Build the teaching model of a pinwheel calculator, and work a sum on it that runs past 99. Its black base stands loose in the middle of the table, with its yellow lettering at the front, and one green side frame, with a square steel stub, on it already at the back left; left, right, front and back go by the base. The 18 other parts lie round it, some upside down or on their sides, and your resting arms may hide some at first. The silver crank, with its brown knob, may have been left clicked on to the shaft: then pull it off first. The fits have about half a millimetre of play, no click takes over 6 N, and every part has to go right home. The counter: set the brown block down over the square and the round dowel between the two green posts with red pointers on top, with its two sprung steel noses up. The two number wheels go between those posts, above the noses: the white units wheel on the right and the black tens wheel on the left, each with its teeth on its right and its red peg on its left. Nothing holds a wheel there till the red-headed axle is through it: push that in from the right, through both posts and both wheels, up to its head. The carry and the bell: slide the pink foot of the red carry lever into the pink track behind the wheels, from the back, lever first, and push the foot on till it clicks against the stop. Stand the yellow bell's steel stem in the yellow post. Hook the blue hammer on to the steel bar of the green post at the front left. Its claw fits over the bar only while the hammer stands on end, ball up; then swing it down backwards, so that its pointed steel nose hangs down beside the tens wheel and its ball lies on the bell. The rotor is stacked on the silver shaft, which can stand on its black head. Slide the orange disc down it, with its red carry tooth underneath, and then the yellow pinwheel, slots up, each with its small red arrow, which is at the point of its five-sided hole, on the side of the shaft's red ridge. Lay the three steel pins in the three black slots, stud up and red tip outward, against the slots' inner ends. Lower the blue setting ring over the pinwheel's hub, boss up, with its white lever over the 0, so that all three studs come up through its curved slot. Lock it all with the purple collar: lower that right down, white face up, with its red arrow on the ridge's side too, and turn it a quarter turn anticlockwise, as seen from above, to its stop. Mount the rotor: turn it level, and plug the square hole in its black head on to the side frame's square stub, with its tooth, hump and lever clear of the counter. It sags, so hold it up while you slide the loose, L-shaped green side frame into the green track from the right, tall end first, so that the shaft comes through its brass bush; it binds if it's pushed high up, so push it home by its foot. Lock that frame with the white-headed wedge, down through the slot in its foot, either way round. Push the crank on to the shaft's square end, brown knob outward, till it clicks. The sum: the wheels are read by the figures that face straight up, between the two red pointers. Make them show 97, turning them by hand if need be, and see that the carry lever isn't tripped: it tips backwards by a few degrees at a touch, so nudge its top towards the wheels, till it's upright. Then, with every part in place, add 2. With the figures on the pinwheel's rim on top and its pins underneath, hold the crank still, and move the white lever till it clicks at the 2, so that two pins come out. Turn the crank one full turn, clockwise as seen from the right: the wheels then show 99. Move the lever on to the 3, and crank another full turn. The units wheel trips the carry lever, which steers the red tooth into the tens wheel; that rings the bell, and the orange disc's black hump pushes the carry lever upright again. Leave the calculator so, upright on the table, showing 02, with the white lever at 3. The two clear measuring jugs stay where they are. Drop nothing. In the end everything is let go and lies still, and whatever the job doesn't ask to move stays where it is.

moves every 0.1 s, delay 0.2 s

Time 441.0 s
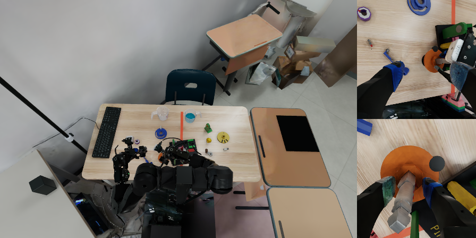C560 R476803349470594514548502588032e541743317 L453762351535574557592460496056e437735268

hold
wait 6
R503487497
R507473495
R508455496
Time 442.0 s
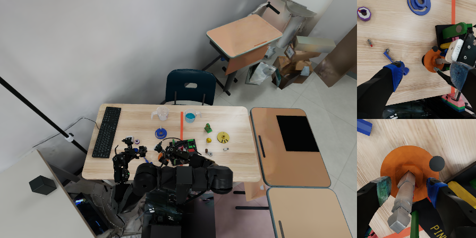C560 R477802349470594514547502588042e541743317 L453762351535574557592460496056e437735268

R508445497
R511441503502502503500
R517444505503505502500
R526464509504510502500
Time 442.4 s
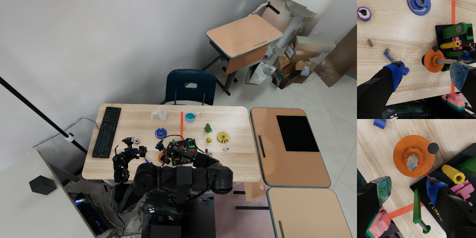C560 R480788347471595513547502588042e546742318 L453762351535574557592460496056e437735268

R529481511504513503500e531489507
R532493509502513500500e532488506
R531495513505512500500
R530498512505513502500
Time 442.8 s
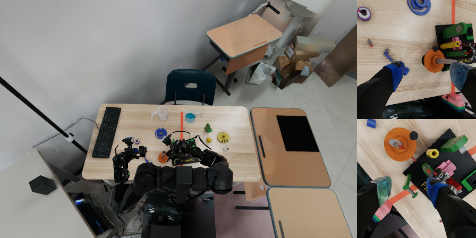C560 R490773349471594520559501581042e555739321 L453762351535574557592460496056e437735268

R529500511503512502500
R529499511503512502500e525491493
R532499513504514502500e526490492
R529499511504512500500
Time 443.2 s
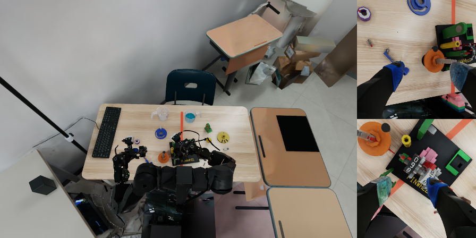C560 R504772354474592531573498568042e566737318 L453762351535574557592460496056e437735268

R528499510503512501500
R531500512504514502500
R530500511503513501500
R529500509503512501500
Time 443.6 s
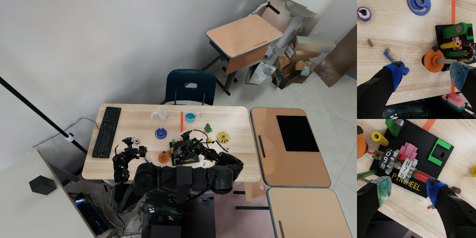C560 R514772358479590538583496556042e574734315 L453762351535574557592460496056e437735268

R532499512504514502500
R530500510503513501500e507502481
R529500511503513501500e503504481
R532500512503514502500
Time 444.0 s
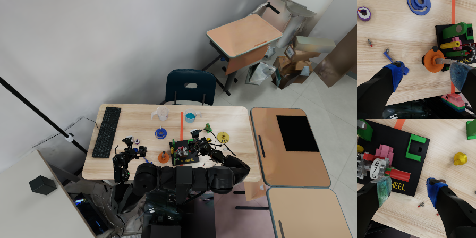C560 R529772364486587547593495536042e580732308 L453762351535574557592460496056e437735268

R529500511503512501500
R532501511503513500500
R534501511503514501500e498506484
R532501511503513500500e495508484
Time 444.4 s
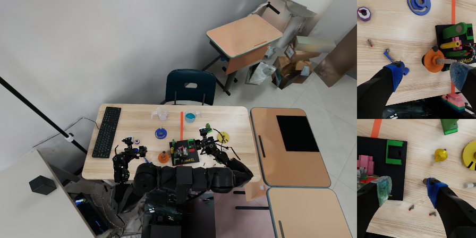C560 R540772368493585553598496520042e582733301 L453762351535574557592460496056e437735268

R529502510503513501500
R531502511503514502500
R530501511503513502500
R531501510503513501500e491509493
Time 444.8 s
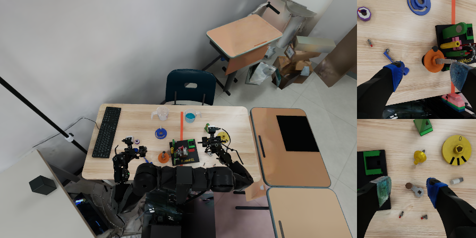C560 R553772372502582557600497501042e582734297 L453762351535574557592460496056e437735268

R535501511503515501500e488512494
R528502509502513502500
R529506510502512501500
R531508512503513501500
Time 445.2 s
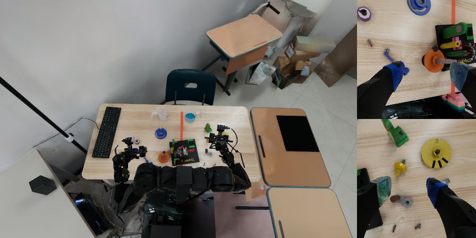C560 R566772377512579560598499481042e579737294 L453762351535574557592460496056e437735268

R530508511503513502500e485511503
R521517511502509502500e480514504
R515529510501507501500
R514535508500506501500
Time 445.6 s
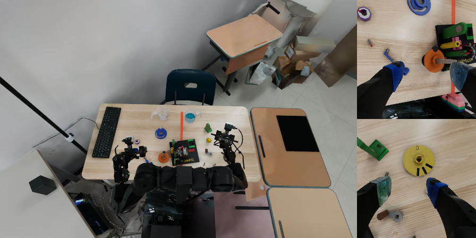C560 R578775381521577560594502466042e576739295 L453762351535574557592460496056e437735268

R510521505501504500500
R505522504
R501526506
R501530502
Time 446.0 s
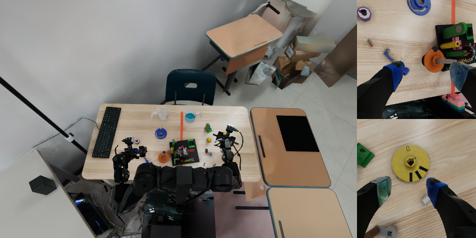C560 R583786384525576560591502459042e570742297 L453762351535574557592460496056e437735268

R500524502
R499516503
R498513503
R498511504
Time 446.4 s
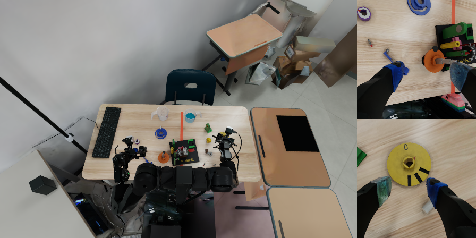C560 R584795385526576560591502459042e567744300 L453762351535574557592460496056e437735268

R499510502
R499509502
R498508502
R497507503
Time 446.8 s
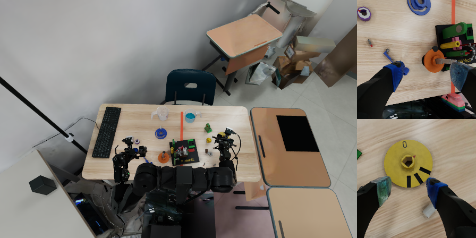C560 R585800385526576560591502459042e566744302 L453762351535574557592460496056e437735268

R498507503
R498506502
R498503501
R497501502
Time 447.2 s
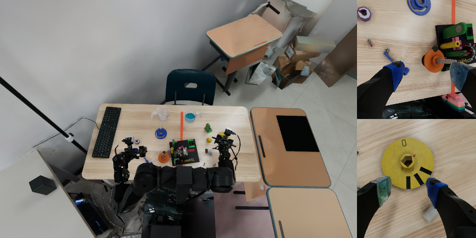C560 R585802386526576560591502459042e565744303 L453762351535574557592460496056e437735268

R497500502
R497499502
R497499502
R497500502
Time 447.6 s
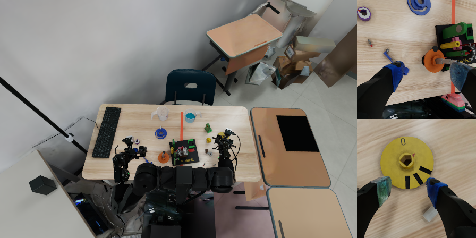C560 R585803386526576559591502458042e565744303 L453762351535574557592460496056e437735268

R498500502
hold
hold
hold
R500502502499500501500
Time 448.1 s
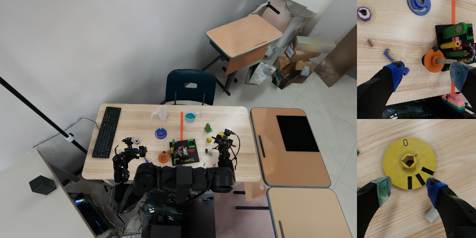C560 R584803386525576560591502459042e564744304 L453762351535574557592460496056e437735268

R500504504
R500506504
R500507503
R501507503498500500500
R501505504
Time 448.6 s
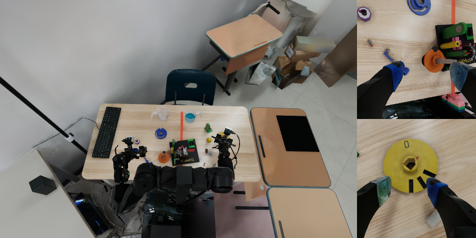C560 R584804388524577559591503459042e564743306 L453762351535574557592460496056e437735268

R501505505
R501506503
R502507503
R502507504
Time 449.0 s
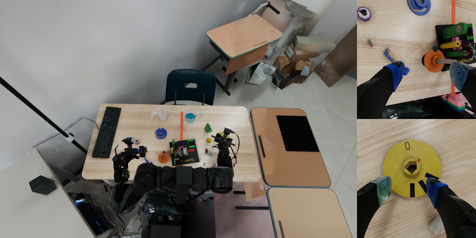C560 R585807390524577559591503459042e563743310 L453762351535574557592460496056e437735268

R502506504
R502505502
R502505502
R502506503
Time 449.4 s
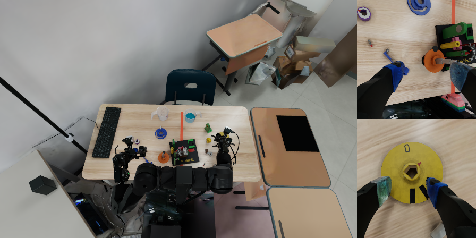C560 R585809391524577559591503459042e562741313 L453762351535574557592460496056e437735268

R502506503
R503506502
R502504500
R501502499
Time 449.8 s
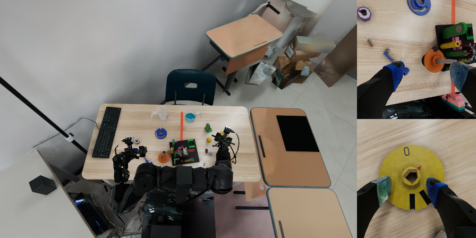C560 R586811393524577559591503459042e560739318 L453762351535574557592460496056e437735268

hold
hold
hold
hold
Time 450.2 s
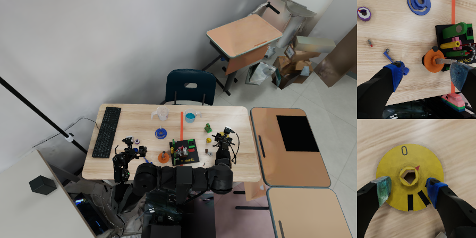C560 R586811393524578558591503458042e560738320 L453762351535574557592460496056e437735268

R500500500500500500460
R500500500499500500460
R500500500499500500472
R500500500500500500477
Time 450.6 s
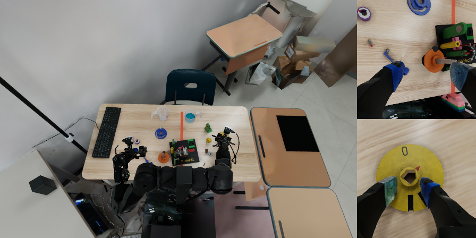C560 R586811393524578558591503458026e560739319 L453762351535574557592460496056e437735268

R500500500500500500477
R500500500500500500477
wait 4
R500487500
R499474500
R503463494502496500490
R505459487503492499490
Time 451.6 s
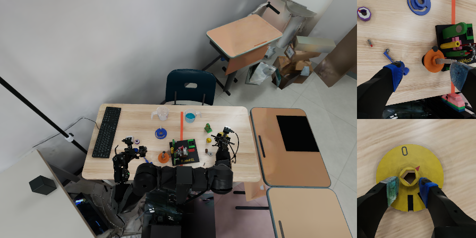C560 R585811392523579557591503459024e560739318 L453762351535574557592460496056e437735268

R505473475503487499490
R501488469502484500490
R502496477500490500490
R503496478501490500490
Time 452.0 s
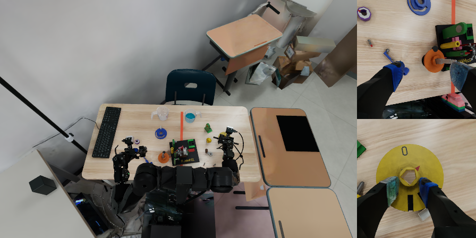C560 R585799384515578561596503473024e570742301 L453762351535574557592460496056e437735268

R501494473503485500490
R506498476500490499490
R503498478500490500490
R501494475502485500490
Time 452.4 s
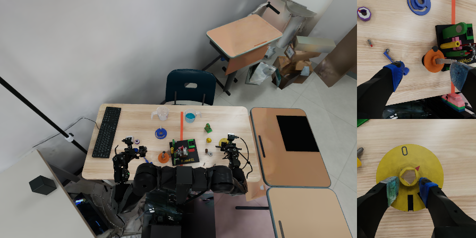C560 R585799373504579562599503490024e576739289 L453762351535574557592460496056e437735268

R505498476500490499490
R503498477501490500490
R500494474503486501490
R504498477500490499490
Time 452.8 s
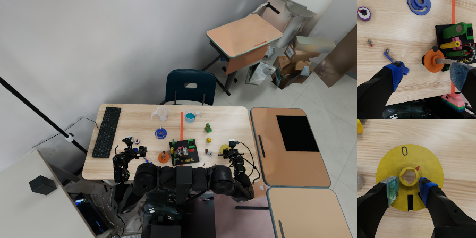C560 R585799363493579561600503507024e580734281 L453762351535574557592460496056e437735268

R503500479500490499490
R501498479502488500490
R504502476500490499490
R503507486500494500490
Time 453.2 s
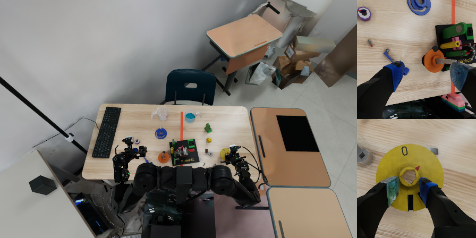C560 R584798354482577561597503524024e584729276 L453762351535574557592460496056e437735268

R504511494501497500490
R503512496
R501510497500499500490
R500508498
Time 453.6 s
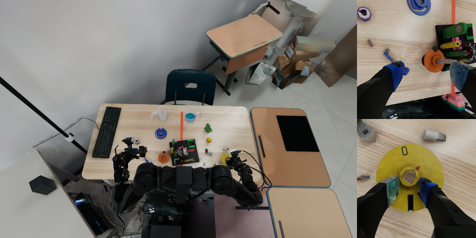C560 R585802348478578559594503533024e585727274 L453762351535574557592460496056e437735268

R500506499501499501490
R500507499
R500507499500499500490
R500506499e503498506
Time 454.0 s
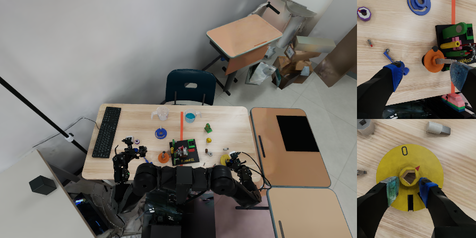C560 R585805347476578558594503534024e584729276 L453762351535574557592460496056e437735268

R500503500e505497505
R504500501
R505497503
R504497503
